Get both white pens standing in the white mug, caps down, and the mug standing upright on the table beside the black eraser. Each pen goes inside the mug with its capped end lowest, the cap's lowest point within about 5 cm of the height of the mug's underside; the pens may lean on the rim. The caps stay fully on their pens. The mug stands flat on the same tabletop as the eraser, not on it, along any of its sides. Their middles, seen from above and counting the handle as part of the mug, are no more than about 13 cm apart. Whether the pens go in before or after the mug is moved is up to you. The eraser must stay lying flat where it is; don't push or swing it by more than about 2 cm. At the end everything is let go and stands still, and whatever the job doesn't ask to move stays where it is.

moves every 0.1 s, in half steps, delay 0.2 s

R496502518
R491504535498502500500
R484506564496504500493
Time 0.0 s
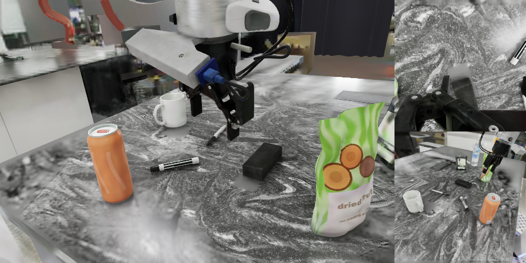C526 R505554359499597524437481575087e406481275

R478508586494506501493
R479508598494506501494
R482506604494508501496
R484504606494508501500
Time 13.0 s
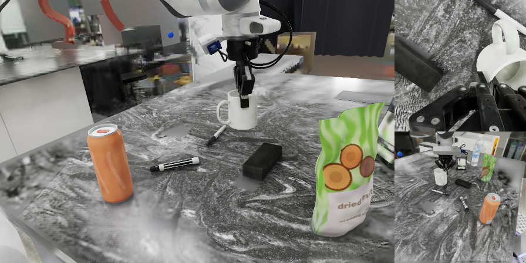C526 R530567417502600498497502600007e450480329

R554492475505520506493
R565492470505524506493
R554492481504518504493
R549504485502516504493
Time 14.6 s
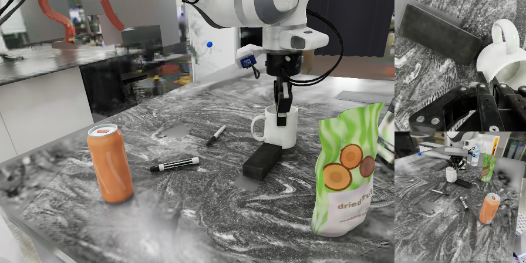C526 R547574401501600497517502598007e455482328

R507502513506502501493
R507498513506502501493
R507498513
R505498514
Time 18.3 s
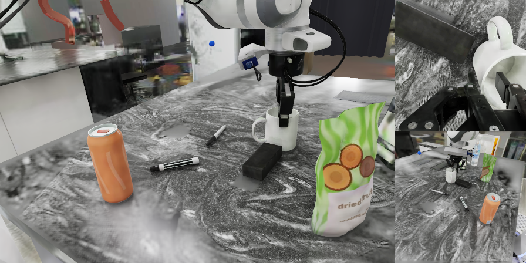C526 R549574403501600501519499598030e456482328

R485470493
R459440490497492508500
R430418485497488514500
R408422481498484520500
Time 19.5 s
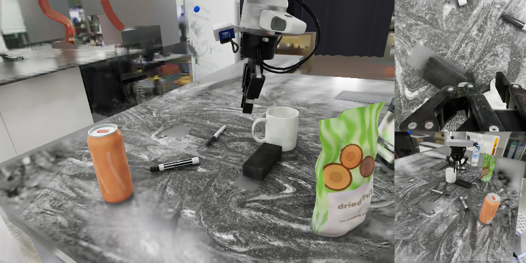C526 R523564401479598498502502600030e449478323

R400538467498480522506
R402542467498478524506
R409542468498478524500
R413544470498480522500
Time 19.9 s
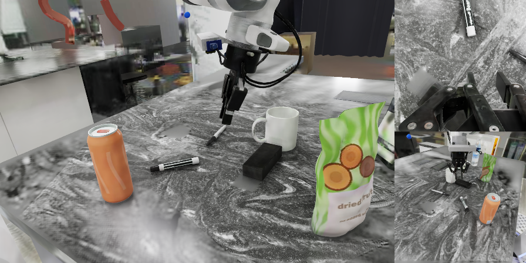C526 R510570399468595495491503600036e447477322

R421540473498484518500
R431538474498486516500
R442532477499488514500
R450526479499490512500
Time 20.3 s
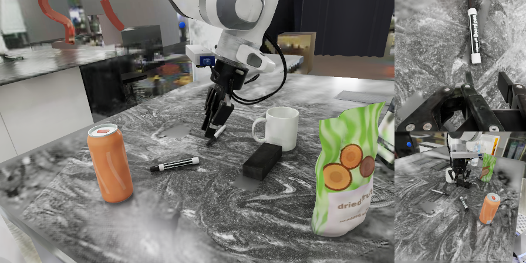C526 R499576397459591491482501598036e446477322

R462518481499492508500
R466516481497494506500
R470514483497494506500
R470514485497494506500
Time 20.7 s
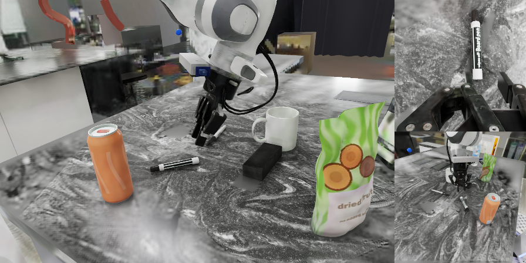C526 R495579396455589490478500598036e446477322

R470516485499496506500
R472516485499496506500
R472516485499496506500
R479512486
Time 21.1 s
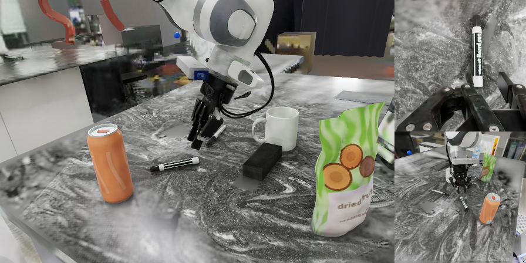C526 R492581396453587489476499597036e446477322

R483508488
R485506489
R487504489
R487504489
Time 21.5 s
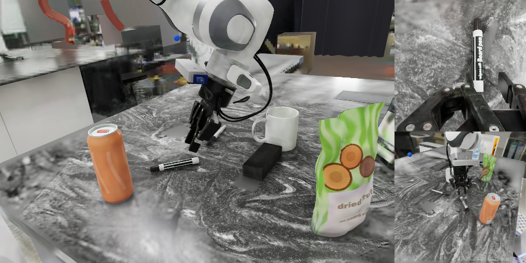C526 R491582395452587488475499597036e446477323

R487504487
R487504487
R489502489
R491500489
R493500491
R493500491
R493500491
R493500491
R493500491
R493500491
R495498490
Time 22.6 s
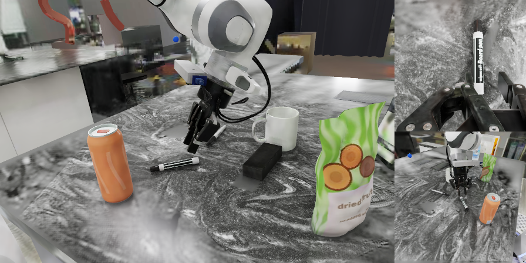C526 R490582395451586488474499597036e446477323

R497496492
R499496492
R499496492
R499496494
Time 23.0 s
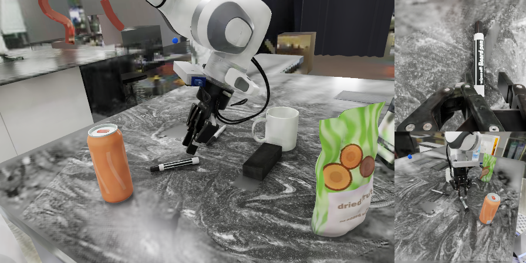C526 R489583395451586487474500597036e446477323

R499496494
R498496496
R498496496
R497496494
R499496494
R499496494
R500514496
R500528496
R500538498
R504542502
R507542507
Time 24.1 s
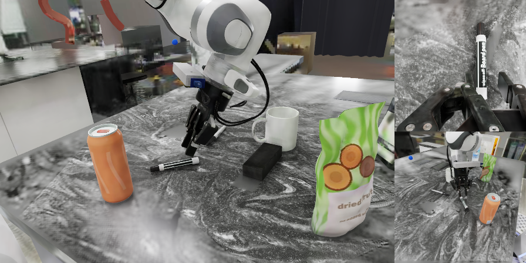C526 R488584393450586486474500597036e446477323

R509538509
R509534511
R511532511
R511532511
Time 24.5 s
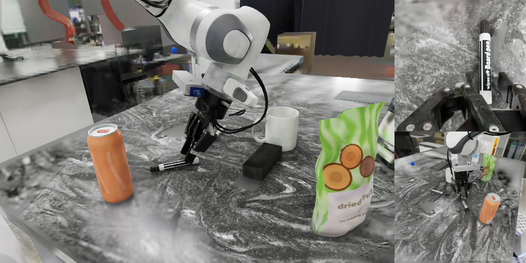C526 R488589393450586486474501597036e447478323

R511530511
R509526511
R509520511
R509516511
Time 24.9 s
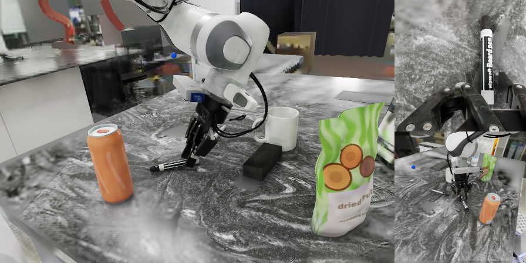C526 R488591393450586486474501597036e447478324

R509512511
R511512511
R509510509
R507510507
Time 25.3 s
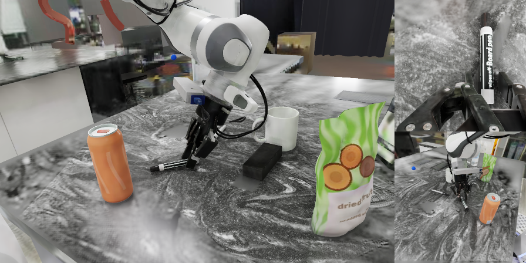C526 R488592393451586486474500597036e448478324

R507508507
R507508507
R507508507
R507508507
R507508507
R505508506
R502506504
